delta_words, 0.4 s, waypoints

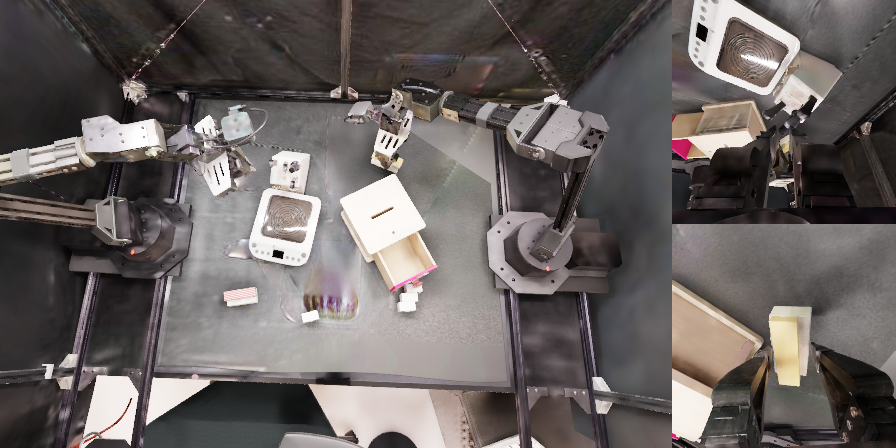R 136 934 448, -6 98 -21, 42 22 88, 38. L -178 758 347, 48 86 16, -30 -1 95, 8. Camera 996, 0 96 28, 100 0 0

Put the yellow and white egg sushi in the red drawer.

R right 2 up 102 near 47 tipaway 4 cw 12 tipright 2 close 18 L close 1
